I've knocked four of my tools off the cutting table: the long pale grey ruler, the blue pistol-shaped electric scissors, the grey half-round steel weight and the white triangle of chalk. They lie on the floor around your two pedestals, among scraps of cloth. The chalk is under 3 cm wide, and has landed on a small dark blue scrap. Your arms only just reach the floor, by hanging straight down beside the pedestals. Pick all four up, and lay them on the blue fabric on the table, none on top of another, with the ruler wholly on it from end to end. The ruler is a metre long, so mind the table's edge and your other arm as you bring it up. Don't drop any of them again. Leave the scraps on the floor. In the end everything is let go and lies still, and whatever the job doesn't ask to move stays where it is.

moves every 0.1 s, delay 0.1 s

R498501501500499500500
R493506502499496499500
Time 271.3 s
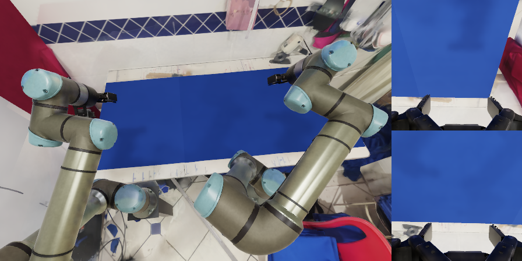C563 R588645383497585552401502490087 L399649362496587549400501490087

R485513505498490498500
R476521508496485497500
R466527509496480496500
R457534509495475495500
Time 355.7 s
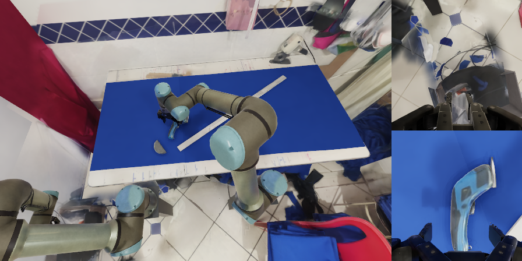C563 R458736383500600500596500472087 L292784247502600504477504403023

L521402581495520503490
L531410573496519503490
L539419564497518503490
L543430553497517503490
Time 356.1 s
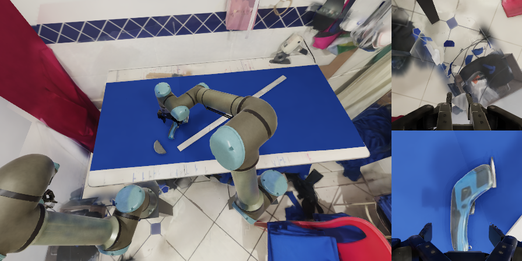C563 R458736383500600500596500472087 L300751274499600498454497411023

L545441543497515503490
L543451533497514502490
L539462525498512502490
L532471517499510502490
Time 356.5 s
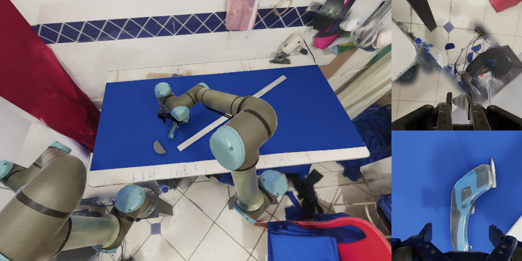C563 R458736383500600500596500472087 L315731288495600495439493421023

L524480512499507502490
L514488506499504501490
L506496502
hold
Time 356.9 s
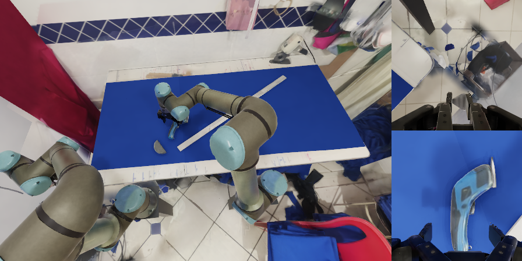C563 R458736383500600500596500472087 L322726291493600494434491425023

hold
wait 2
L505506511500502499490
L518519538501507498490
L538535571503514497490
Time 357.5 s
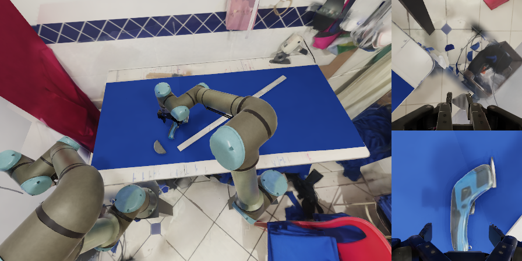C563 R458736383500600500596500472087 L323728295493600495432492427023

L559546590503519495490
L573547587503520495490
L572541570501518495490
L553528543501512497490
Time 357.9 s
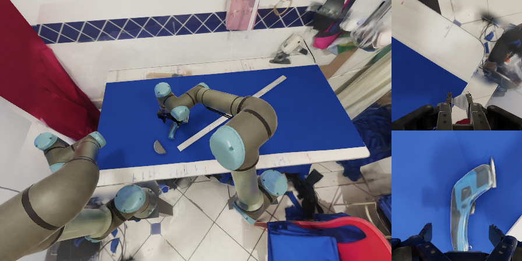C563 R458736383500600500596500472087 L346744326498600500416498445023

L526513519500506498490
L507503504
hold
hold
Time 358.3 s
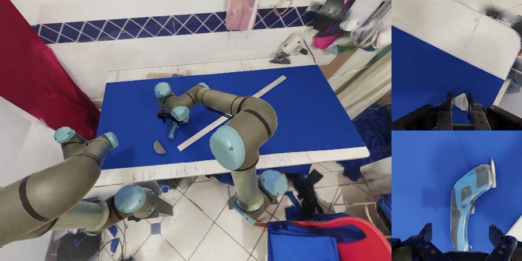C563 R458736383500600500596500472087 L352747331500600500414500450023

hold
L500506501
L500512501
L500516500
L500512499
